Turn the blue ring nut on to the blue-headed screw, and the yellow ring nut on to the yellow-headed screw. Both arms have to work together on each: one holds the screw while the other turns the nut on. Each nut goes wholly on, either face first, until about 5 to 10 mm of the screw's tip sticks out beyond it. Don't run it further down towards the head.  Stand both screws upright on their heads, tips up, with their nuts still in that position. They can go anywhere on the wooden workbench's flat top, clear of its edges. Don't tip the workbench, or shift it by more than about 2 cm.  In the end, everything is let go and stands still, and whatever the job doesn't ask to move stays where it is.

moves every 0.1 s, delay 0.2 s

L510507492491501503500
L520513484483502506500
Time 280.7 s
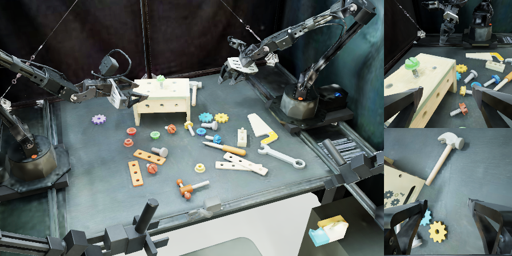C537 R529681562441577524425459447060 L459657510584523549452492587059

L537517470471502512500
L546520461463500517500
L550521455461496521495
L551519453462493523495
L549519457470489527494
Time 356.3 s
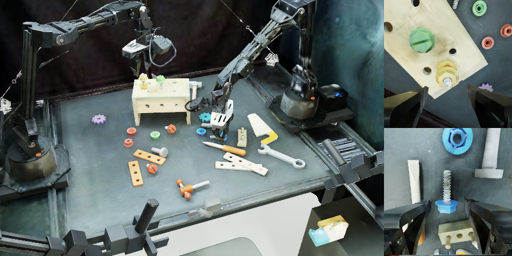C537 R526703504502600500469501405048 L453657540499600498556502583046

R502503499 L501496499
R500503499 L501496499
R499503500 L501496499
R498502500 L501496499
R498502500 L500497500
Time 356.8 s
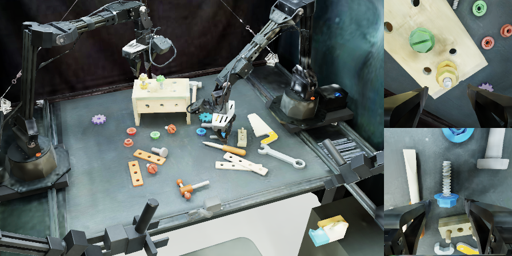C537 R528703503507600498468500405048 L453657540499600498556502583046

R499503500 L501497499
R499503500 L500497500
R499503500 L500497499
R499503500 L500497499
R499503501 L501497499
L500497499
L500498499
L500497499
L500497499
L500497499
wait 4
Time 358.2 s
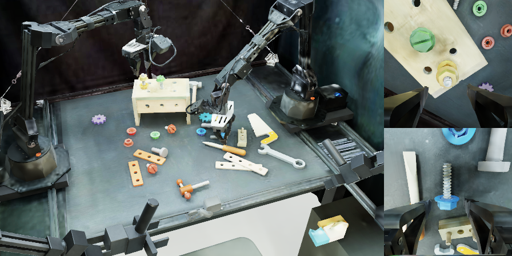C537 R528704503508600498468500405048 L453657540499600499556502583046

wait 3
R499497499
R498494499499500502500
R499494499499500501495 L500502500
R499494499499500501495 L500504501
R500496500500500501490 L500504501
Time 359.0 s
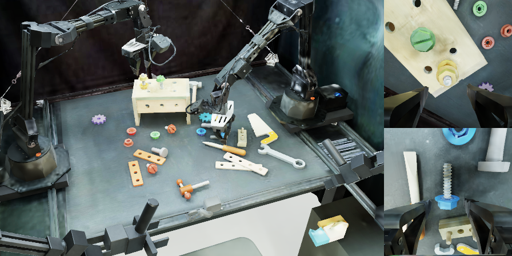C537 R528703503508600498468500405047 L453656540499600499556501583046

R499496499500500502490 L500504500
R498496499500500502490 L500504500
R500496499500500501490 L500503499
R500496499500500501490 L500504499
R500496499499500501490 L500504499
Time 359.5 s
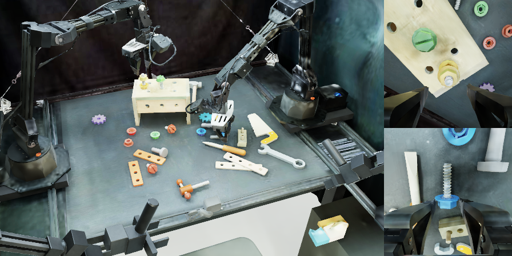C537 R528703503508600498468500405032 L454656540500600500556500583046

R500496498499500501490 L500504499
R499495499500501501490 L499503500
R499486498499499502495 L502492492499503501500
R499476496499498503495 L505479484500507500500
R501469490495490514495 L520478471501515499500
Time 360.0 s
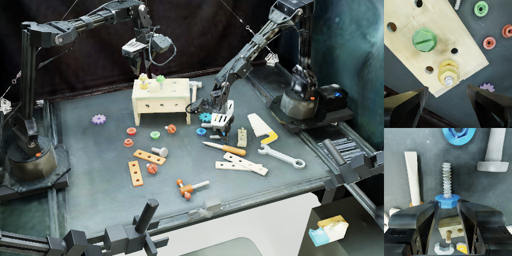C537 R528702503508600498468500405024 L453656540500600499556501583046

R504467484491481524505 L534482461502522498500
R507471475488472537500 L546507459500526499500
R508477470486468544500 L552526461499527500500
R507481467486468547500 L554540469500525501500
R507484468486470546500 L556544474500523500500
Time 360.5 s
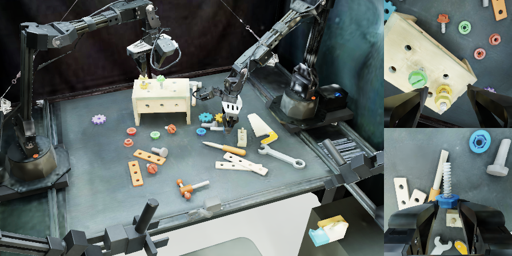C537 R528690497477596484495483402024 L465652526500600500576500565046

R508489470488474542500 L556547480501521499500
R509493473489478538500 L554549483501520499500
R509493476490482534500 L551551489501518499500
R509492478491485532500 L549552492500517499500
R509491480491487530500 L543548497500514499500
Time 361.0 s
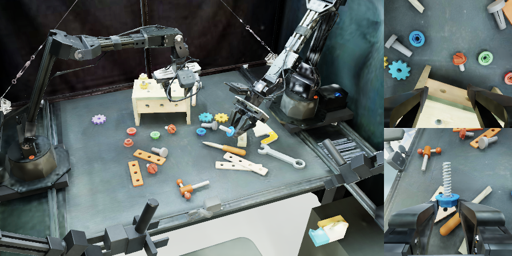C537 R529683484437560450549481415024 L488671516500600500593500536046

R510490481491488529500 L538543499500512499500
R509492486492491523500 L527532501500508499500
R510494491493493518500 L520522501500505499500
R510498495496496510500 L512511500500503499500
R509501499499498504500 L507505500
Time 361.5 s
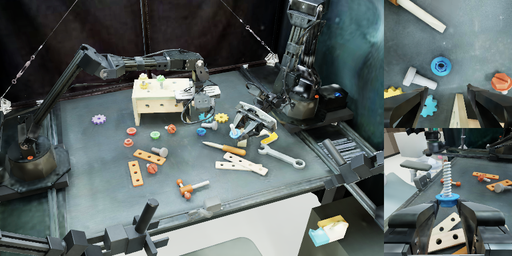C537 R530678475429521433568496426024 L503690514501600501598499519046

R507502500 L502502500
R504501500500499499500 L500502501
R504502502 L499502501
R503501503 L499502500
R502501504 L498502500
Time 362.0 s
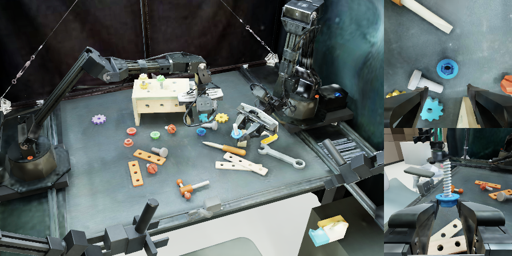C537 R531677473429514431569499428024 L505691515502600501598498517046

R503502504
R504502503
R504501502
R504502502
R504502502
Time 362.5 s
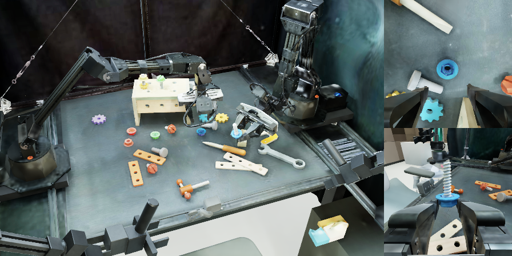C537 R531677473429514431570499428024 L505692515502600501599498517046

R504502502
R504502502
R504502502
R504502502
R504502502
R504501502
R503501502
R503501501
R503501502
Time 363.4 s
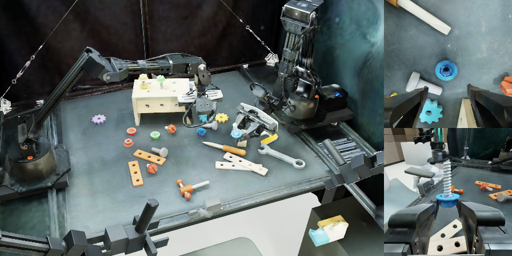C537 R531677473429514431570499428024 L505692515502600501599498516046

R503501502
R503501501
R504501502
R504501502
R503501502
R503502502
R504502501 L503506499
R503502501 L505514497500501501500
R502501501 L504523496500500502500
R501501501 L502534495499500503500
L502532495
L501529495
L500524494
L500522494
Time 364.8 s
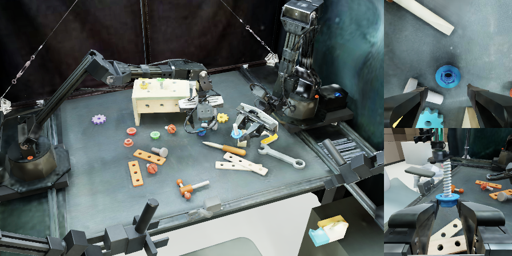C537 R531677473429515431570499429024 L506699515501600501599499516046

L499517495499500502495
L498515495499500503495
L499512496499500502490
L499511496499500502490
L500510495499500502490
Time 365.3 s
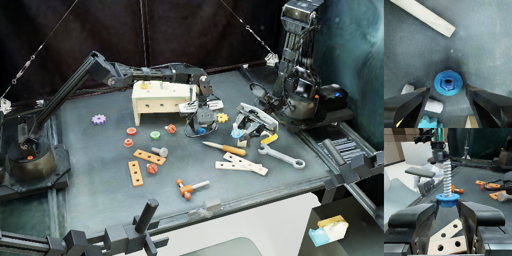C537 R531677473429514431570499429024 L506703515501600500599499516041

L500510495499500502490
L500509495499500501490
L501509495500500501495
L503502496500500500495
L505495497500500499495
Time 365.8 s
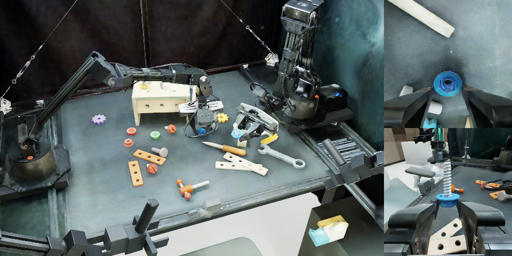C537 R531677474430515431570498429024 L506703515500600500599500516033

L504484496500498499505
L504474493500497499500
L500462487501482499500
L494456482500468500500
L491456477501453499500
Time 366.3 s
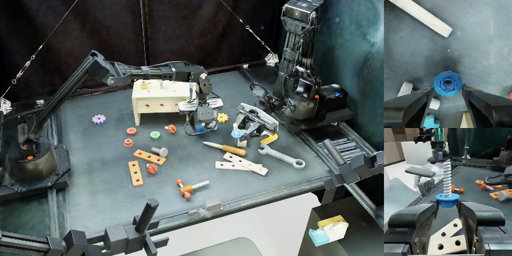C537 R531677474430515431570498429024 L505699514499600500598501522033

L488461474500445500500
L486465473500441500500
L485467473500440501500
L484468472500439500500
L484469472501439500500
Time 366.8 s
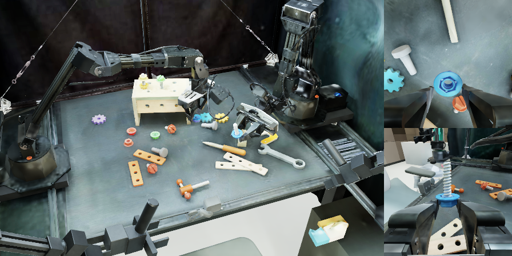C537 R531677474430515431570498429024 L499681506500600500551500586033

L484469471501440500500
L483470470501440501500
R487498498499503502500 L483471470501440501500
R474496497497505504500 L482471470501440501500
R451491496495509507500 L482473470501440501500
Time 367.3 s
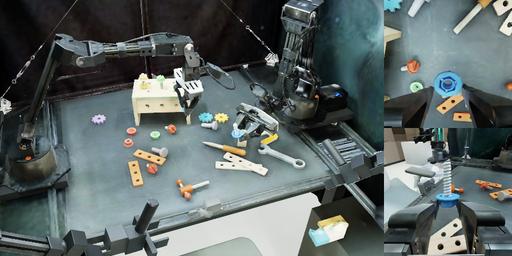C537 R531677474429515431570498428024 L492667495500600500454500589033

R434487495493511509500 L481474470501440501500
R425485496492512510500 L481475469501440501500
R424485494493511511500 L480476468501440501500
R425484494493510511500 L479481468501441502500
R425483493493508511500 L479485468501443502500
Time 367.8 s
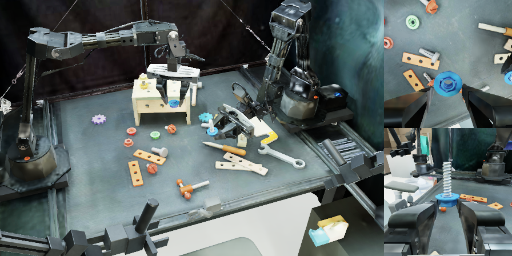C537 R508673472420502441559499419024 L484653483500600500400500509033

R431484494494507510500 L483493474501455502500
R436484496494506510500 L487499479501467502500
R451486495496504508500 L493505488501482502500
R463488496497503506500 L497507494501493502500
R478491496498502504500 L500507497501498503500
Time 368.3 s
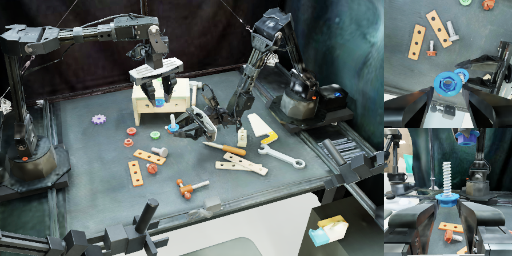C537 R479668471414485451550499413024 L476646472501600500420500439033

R488493497498501503500 L500508498500499503500
R494494498 L501508499
R496493497 L502508500
R496493498 L501507501
R497493497 L501507500
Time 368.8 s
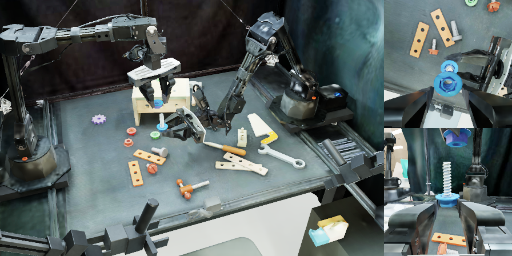C537 R473667470414481453548499412024 L475646471501600500423500436033

R497493497 L502508500
R497494497 L501507500
R497493497 L501507500
R497493497 L502508499
R497493497 L502508500
R498495498 L502508500
R499497499 L501507500
L501508500
R500498499 L502508500
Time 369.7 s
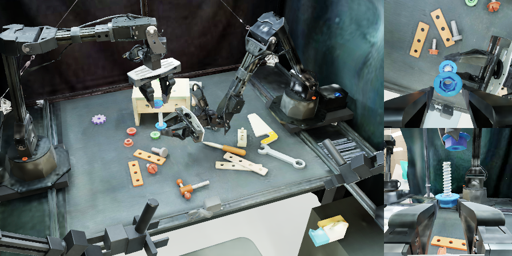C537 R472665470414480454548499412024 L475646471501600500423500436033

L501508500
R500498499 L501508500
R500498498 L502507500
L501508500
L502508500
L501507500
L504507498
L506507496501501502500
L508507495
L510508494
L509508495
L507509497
L506508499
L506508499
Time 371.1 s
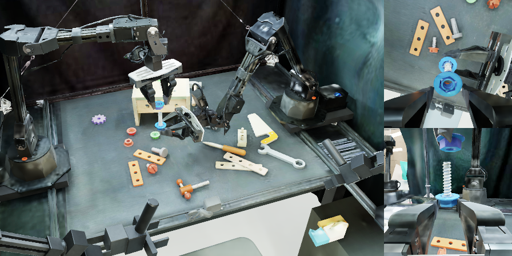C537 R472665470414479454547498412024 L476646470501600500422500437033

L505506500
L503505501
L503505501
L503506500
L504506500
L504505500
L504506500
L504506500
L504505500
L504505499
L504506500
L504506500
L503506500
L504506500
L504505500
L505507498
L507508496501502502500
L508509495502501503500
L508509495502501503500
L507509496502501503500
L506508498
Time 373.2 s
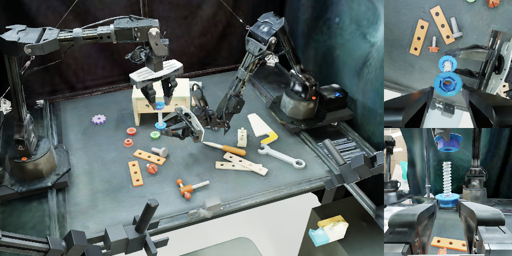C537 R472665470414480454547499412024 L477646469500600500422500438033

L505508499
L505508499
L503506500500499502500
L501506500
L501506500
L502505501
L502505501
L502505501
L502505501
L502505501
L502505501
L503505500
L503505501
L503504501
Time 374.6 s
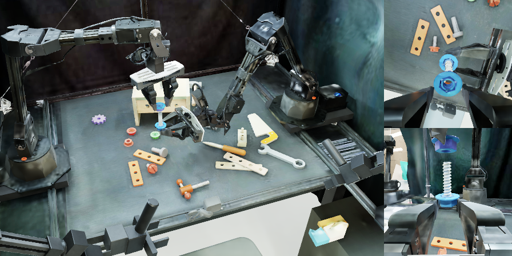C537 R472665470414480454547499412024 L477647468499600500421499438033

L502504501
L503504501
L503504501
L502504501
L503504501
L502504501
L503504501
L503504501
L503503501
L503503501
L503504501
L502504502501500500500
L502502502
L501504503500500499500
L500506503
L500508503
L499509502
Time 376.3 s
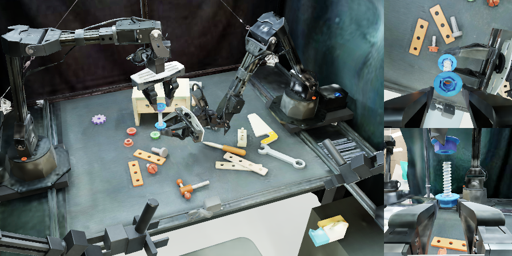C537 R472665470414479454547499412024 L477647469500600501422500438033

L499511501
L499512500
L499511500
L499510499
L499509499
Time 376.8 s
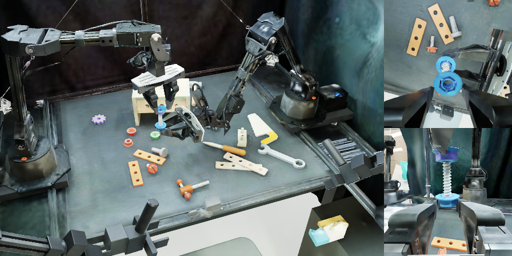C537 R472665470414480454547499412024 L478650469501600500422501438033

L499508500
L499508500
L499508500
L499508500
L499508501
L499507501
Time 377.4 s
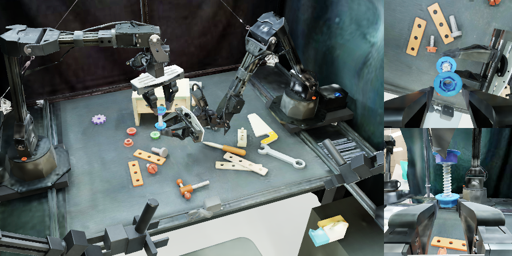C537 R472665470414480454547499412024 L477651469501600500422501438033

L499507501
L500507500
L500505500
L500505500
L500505500
L500505500
L500505500
L500505500
L500505500
L500505500
L500505500
L500505500
L500505500
L500505500
R500500500500500500490 L500504501500499501490
L501503502500497500490
L501504502501480500490
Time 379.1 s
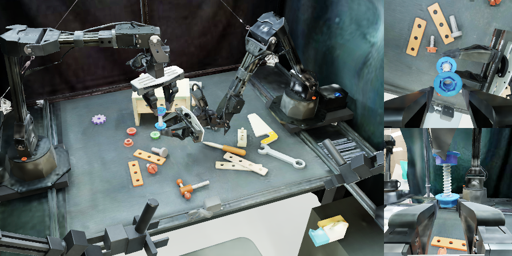C537 R472665470414480454547499412024 L477651469501600500422501438033

L502505502500462500490
L502505503500447500490
L502504503500440500490
L501503501501463500490
L500504499500488501490
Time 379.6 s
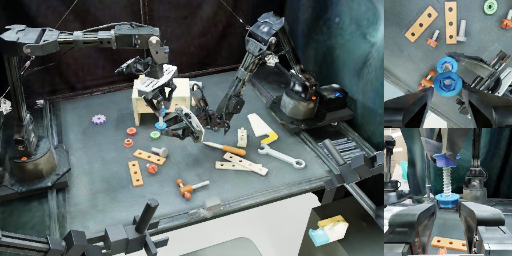C537 R472665470414480454548499412024 L478651470502600500463501407033

L501505498500524501490
L502505497500550501490
L500505497499563501490
L499505498499565501490
L499504500500565501490
